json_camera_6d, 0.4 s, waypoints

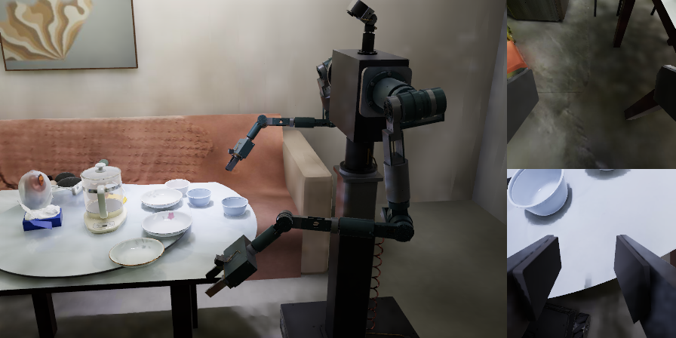R -116 -6 2251, -56 82 -9, -27 -8 96, 36. L -125 336 1381, -75 64 16, -9 -34 94, 80. Base. Head -10 55. Camera 852, 0 -94 -34
{"right": {"position": [-0.116, -0.006, 2.251], "rotation": [-0.783, -0.561, -0.267, -0.270, -0.080, 0.960], "gripper": 0.036}, "left": {"position": [-0.125, 0.336, 1.381], "rotation": [-0.651, -0.694, -0.308, -0.087, -0.336, 0.938], "gripper": 0.080}, "base": [0.000, 0.000, 0.000], "head": [-0.173, 0.958]}

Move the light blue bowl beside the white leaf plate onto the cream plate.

{"right": {"position": [-0.116, -0.007, 2.251], "rotation": [-0.783, -0.562, -0.267, -0.270, -0.080, 0.960], "gripper": 0.036}, "left": {"position": [-0.125, 0.336, 1.381], "rotation": [-0.651, -0.694, -0.307, -0.085, -0.336, 0.938], "gripper": 0.080}, "base": [0.019, 0.009, 0.000], "head": [-0.172, 0.957]}
